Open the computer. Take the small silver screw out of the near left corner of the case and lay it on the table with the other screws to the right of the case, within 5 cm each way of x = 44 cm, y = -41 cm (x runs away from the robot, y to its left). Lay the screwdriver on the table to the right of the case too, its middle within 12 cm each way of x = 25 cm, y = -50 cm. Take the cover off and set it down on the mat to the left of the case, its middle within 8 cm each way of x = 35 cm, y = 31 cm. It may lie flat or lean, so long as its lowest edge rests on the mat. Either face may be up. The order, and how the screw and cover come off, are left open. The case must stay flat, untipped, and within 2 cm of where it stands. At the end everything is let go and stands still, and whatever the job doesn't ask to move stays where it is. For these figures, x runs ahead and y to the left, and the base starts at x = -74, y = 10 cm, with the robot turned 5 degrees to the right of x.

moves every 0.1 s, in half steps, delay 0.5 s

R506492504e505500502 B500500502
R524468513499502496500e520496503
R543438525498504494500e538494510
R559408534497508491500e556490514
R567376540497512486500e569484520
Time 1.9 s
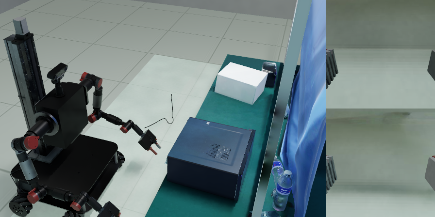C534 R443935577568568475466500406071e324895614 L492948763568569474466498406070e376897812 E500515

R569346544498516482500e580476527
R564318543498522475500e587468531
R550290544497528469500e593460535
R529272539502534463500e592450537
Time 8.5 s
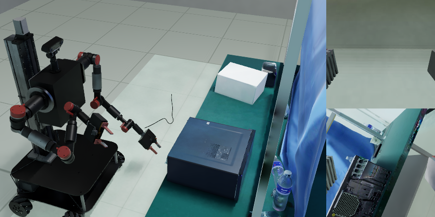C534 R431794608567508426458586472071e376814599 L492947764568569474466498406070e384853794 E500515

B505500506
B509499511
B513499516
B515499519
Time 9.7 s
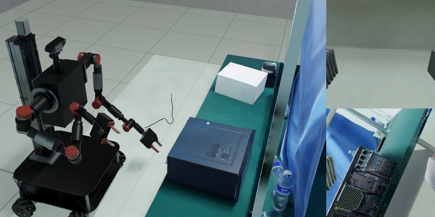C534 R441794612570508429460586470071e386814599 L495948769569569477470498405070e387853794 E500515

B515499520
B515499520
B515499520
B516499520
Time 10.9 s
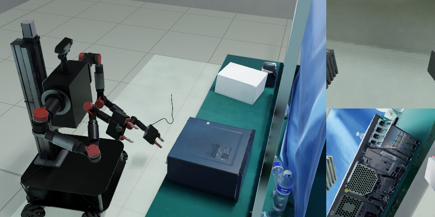C534 R465794621578508438464586465071e412814601 L499948783571569486482498402070e389853795 E500515

B516499520
B516500521
B516500521
B516500521
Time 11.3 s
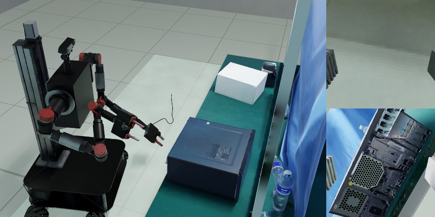C534 R472794624581508441465586464071e420814603 L501948789572569488486498401070e390853796 E500515

B516500520
B515500520
B515500520
B515500520
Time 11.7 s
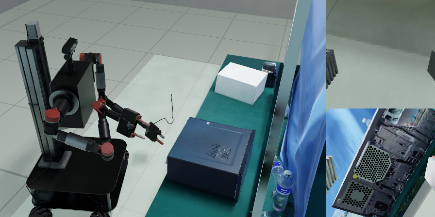C534 R480794628583508445466586463071e428814605 L502948793572569491489498401070e391853796 E500515

B516499520
B516499521
B516499521
B516500521
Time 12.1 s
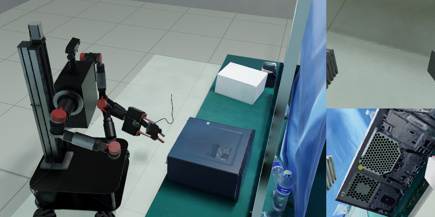C534 R487794633585508448468586461071e437814608 L502948799572569494493498400070e392853797 E500515

B516500520
B516500520
B516500520
B516499520
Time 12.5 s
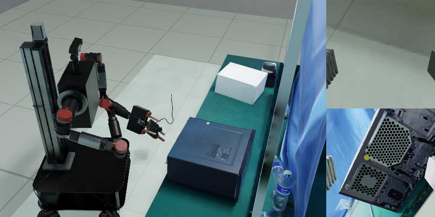C534 R494794637587508451470586460071e445814610 L503948804572569497497498400070e392853798 E500515

B515499521
B515499520
B515500521
B516500520
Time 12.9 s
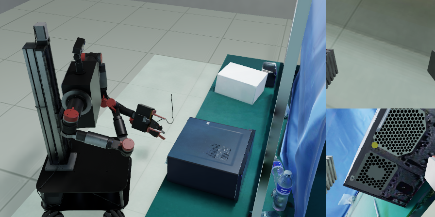C534 R501794642589508455471586459071e453814613 L504948809572569500501498400070e393853799 E500515

B516500520
B516500520
B516499520
B512500515
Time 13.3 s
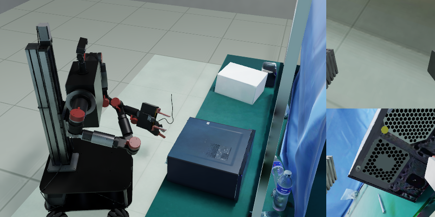C534 R508794647590508458473586458071e461814617 L504948814572569503505498400070e394853800 E500515

B507500509
hold
hold
hold
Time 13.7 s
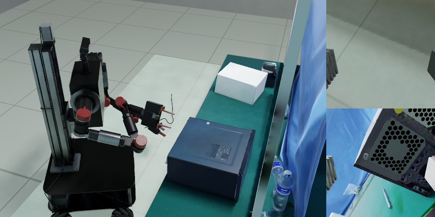C534 R514794653592508462474586457071e468814620 L504948819572569505509498400070e395853800 E500515

hold
hold
R510498497498500498460
R523498493497500496460
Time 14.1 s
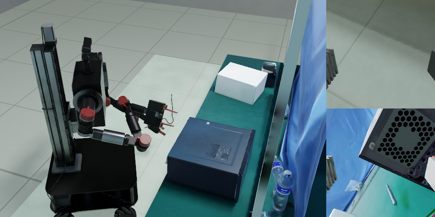C534 R518794656593508464475586456071e473814622 L503948822572569507511498401070e395853801 E500515

R523498493497502496460e479532487
R521498494498502496466e474542495
R519500492499500496478
R517498492498500496490
R517498494498500498495e478530497
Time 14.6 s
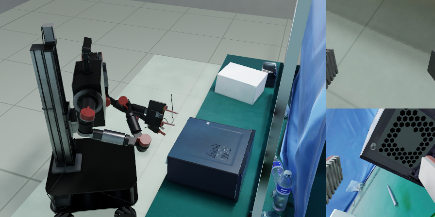C534 R519794656593507464477587456055e472815622 L503948822572569507511498401070e395853801 E500515

R515498496498500498500e471538503
R513500496
R512500497498500498500
R510498497e475528503
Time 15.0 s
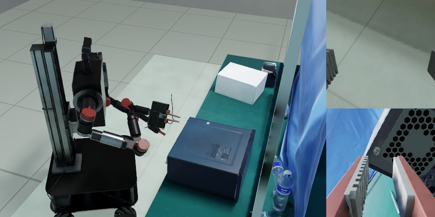C534 R524793655593503463479587454018e469820619 L503948822572569507511498401070e395853801 E500515

R508498497500500498500e469536508
R508500497
R506502499498500498500
R506498497e481518506
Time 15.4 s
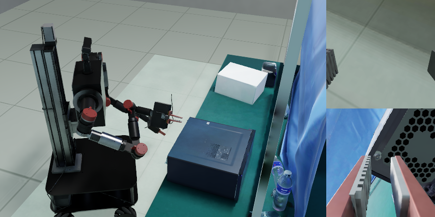C534 R527793654593501463481586453015e465825619 L503948822572569507511498401070e395853801 E500515

R508498497e479522509
R508500499
R506500499
R506498499498500498500
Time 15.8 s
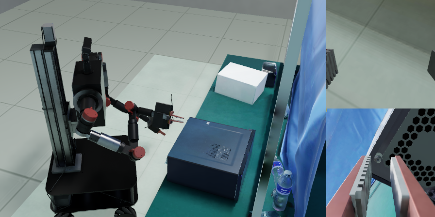C534 R529793653593499463482587453015e462829619 L503948822572569507511498401070e395853801 E500515

R508498497e483514504
R508498497e481516508
R506500497500500498500
R506500499
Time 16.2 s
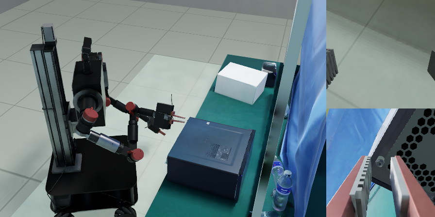C534 R531793652593498463483586453015e459832620 L503948822572569507511498401070e395853801 E500515

R506498499
hold
Re493506505
Re491506505
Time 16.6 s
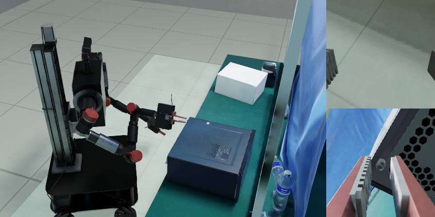C534 R532793652593497463484586452015e457834620 L503948822572569507511498401070e395853801 E500515

hold
hold
hold
R504500500
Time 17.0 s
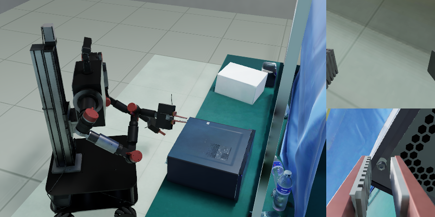C534 R533793652593496463485586452015e457834620 L503948822572569507511498401070e395853801 E500515

R506500501
R508500501
R504500500
R502500500e489508505
R504500499e487510504
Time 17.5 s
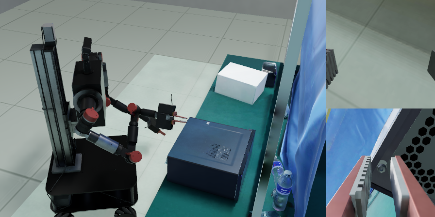C534 R533793652593496463485586452015e456835620 L503948822572569507511498401070e395853801 E500515

R506500499
R506500497
R502498498500500498495
R500498500498500498495
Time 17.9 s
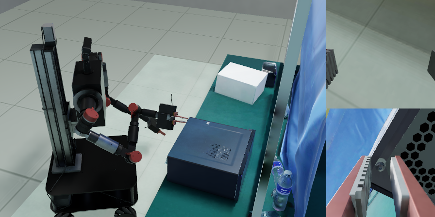C534 R534793652593496463485586452015e456835620 L503948823572569507511498401070e395853801 E500515

R500500500500500500495
R500500500500500500495
R500500500500500500495
R500498500500500500495
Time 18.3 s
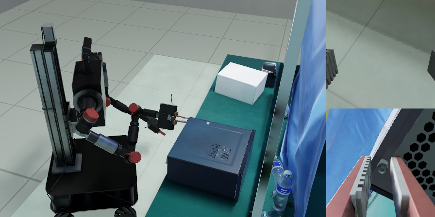C534 R535793652593496463485586452014e455835621 L503948822572569507511498401070e395853801 E500515

R500498500500500500495
R500498500500500500495
R500500500500500500506
hold
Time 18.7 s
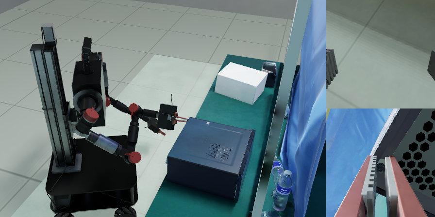C534 R535793652593495463485586452006e455836621 L503948822572569507511498401070e395853801 E500515

hold
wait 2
R500500500458502517500
R500500500417504534500
R500498500409506537500
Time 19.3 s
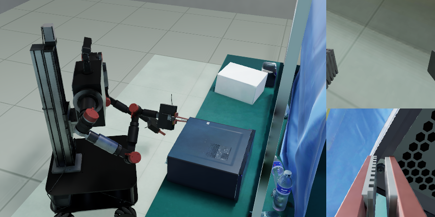C534 R535793652593495463485586452006e455835620 L503948822572569507511498401070e395853801 E500515

R500498500407506537500
R500498498407506535500e513484490
R502498498407504537500e507490493
R500498500409504537500
R500498500409506535500
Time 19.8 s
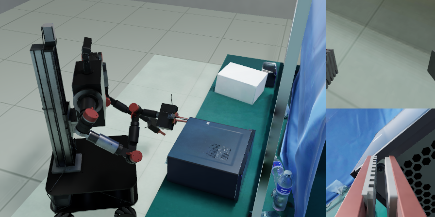C534 R535794652593496463472556422006e458833618 L503948822572569507511498401070e395853801 E500515

R496500502449504520500
R494498503492500503500e478528515
R494498503e467538520
R492504503
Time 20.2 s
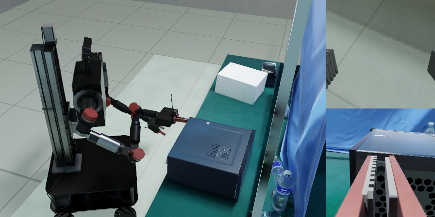C534 R535795652593495463463481409006e461829616 L504948822572569507511498401070e395853801 E500515

R492502503
R494500501
R494500501e480520516
R492500503e476524519
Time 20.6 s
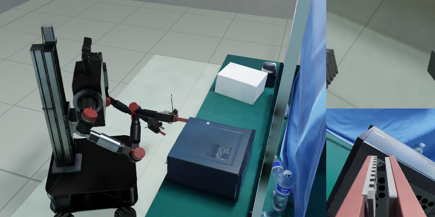C534 R535795652593495462465449421006e462828616 L504948822572569507511498401070e395853801 E500515

R494502503
R496502502
R494498501
R492498503
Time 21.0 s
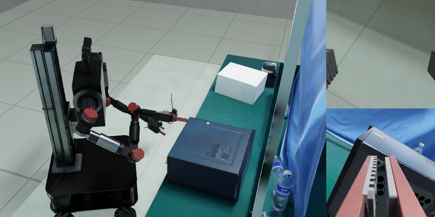C534 R533794652592494462465450421006e460831617 L504948822572569507511498401070e395853801 E500515

R492500503e484512512
R496500502e482514512
hold
hold
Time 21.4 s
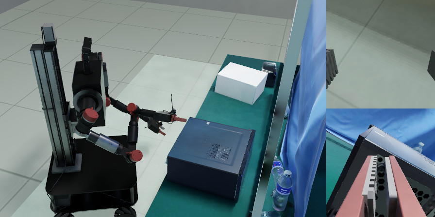C534 R532795652592495462465450421006e457834620 L504948822572569507511498401070e395853801 E500515

hold
hold
R497474492513500495500e523478495
R489422474536498486500e569428482
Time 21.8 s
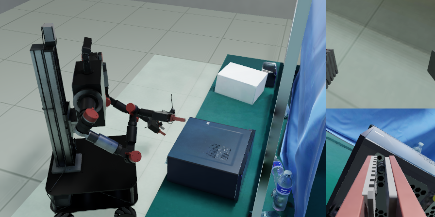C534 R531795653592495462465450421006e456835621 L504948822572569507511498401070e395853801 E500515

R476386463549496480500e594390473
R476408467538498484500e571402476
R490460487515500494500e529454491
R498492498
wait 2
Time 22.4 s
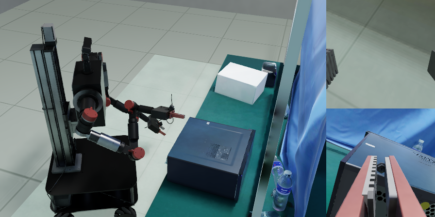C534 R529784650593496463463467413006e463827619 L504948822572569507511498401070e395853801 E500515

hold
R509498493500500502500e499500494
R534496470495506507500e500498484
R566496435490512515500e500496468
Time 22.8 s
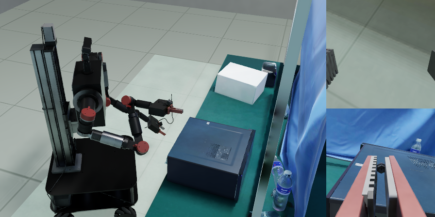C534 R527776647593495462462479410006e471817617 L504948822572569507511498401070e395853801 E500515

R593500400489514523500e498494453
R611504364490514529500e495492443
R618510327496514532500e490490432
R611516302502510531500e487486428
R598522274509508527500e481484421
R576522259518506518500e477480421
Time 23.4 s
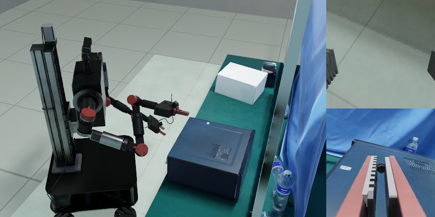C534 R537775638591501458460471413006e471816612 L504948822572569507511498401070e395853801 E500515

R549516262523504509500e473478422
R525510263526504501500e471476426
R503500283525502491500e470478432
R487496311522504487500e469480442
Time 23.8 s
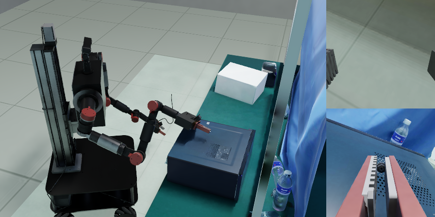C534 R562778599584520450461460417006e468814598 L503948822572569507511498401070e395853801 E500515

R479490344520506484500e474480452
R476488382514504486500e480484465
R484492434507502491500e488492480
R493498473e495496493
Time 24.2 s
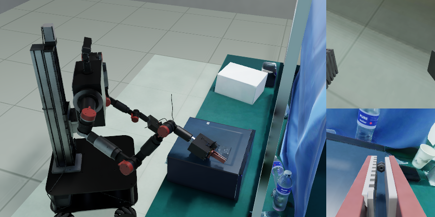C534 R572781549582533453461472412006e463809582 L503948823572569507511498401070e395853801 E500515

R498498496
hold
hold
hold
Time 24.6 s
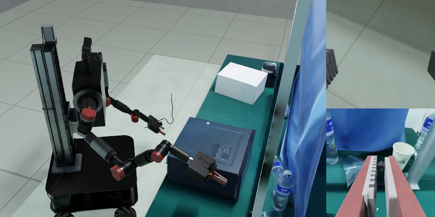C534 R567779518584530454456487411006e458806573 L504948822572569507511498401070e395853801 E500515

R510522503502496504500e498502502
R531580512505484509500e494514503
R546642522511474511500e485526504
R545680526517474510500e481534506
R530686522519480508500e481532506
R512664514519486506500e481528504
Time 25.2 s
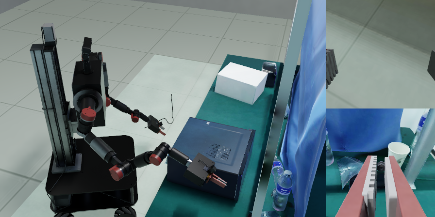C534 R567780516584531454456488411006e457806572 L504948822572569507511498401070e395853801 E500515

R501602506512494503500e488516503
R498542504e496508502
R500506500
hold
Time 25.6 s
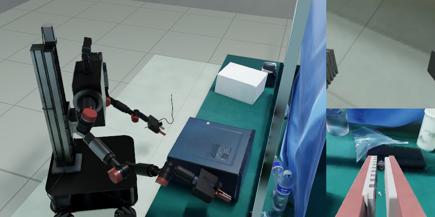C534 R575811521587540472473493404006e454811573 L504948822572569507511498401070e395853801 E500515

hold
hold
R500498500500500500533
R500500500500500500533
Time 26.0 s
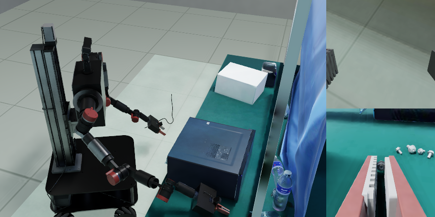C534 R576830522587545479477499403006e452815573 L504948822572569507511498401070e395853801 E500515

R500500500500500500523
R500500500500500500511
hold
hold
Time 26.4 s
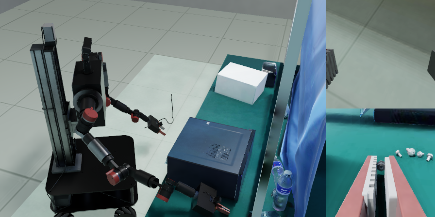C534 R576830522587544479477499403010e452815573 L504948822572569507511498401070e395853801 E500515

hold
hold
hold
hold
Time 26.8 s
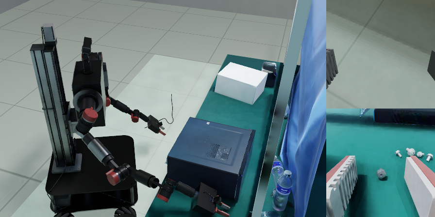C534 R576830522587544479477499403037e453814573 L504948822572569507511498401070e395853801 E500515

hold
R504462498496500498500e504492498
R509372493490504487500e516476498
R504280486485510476500e525460497
R486236482481514472500e529448493
R470260484483514472500e525450495
R469342488488512480500e515468496
R486438496495504491500e504488498
R498490500
hold
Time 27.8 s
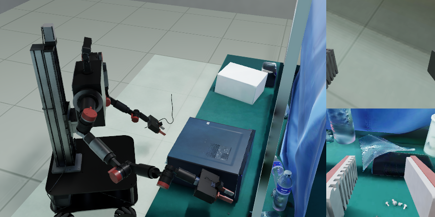C534 R577797521591531472472494404037e456810573 L504948822572569507511498401070e395853801 E500515

hold
hold
R508504515502500502500e505500507
R529516562503496504500e517506526
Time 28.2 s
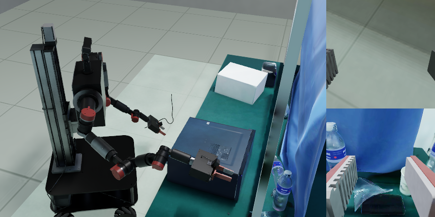C534 R573769519592518465466491406037e459803572 L504948822572569507511498401070e395853801 E500515

R555532626505490507500e532514552
R571542680509486509500e541520575
R571544728511486509500e545522598
R559536763511486507500e542524618
R542528791511484505500e536524635
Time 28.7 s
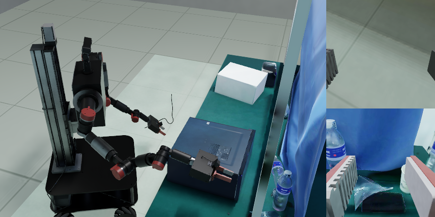C534 R574771521592520465466492406037e460804574 L504948822572569507511498401070e395853801 E500515

R516514800514484502500e523520644
R487498797517486496500e511518646
R459482771519490492500e495514640
R440470751519492490500e486506633
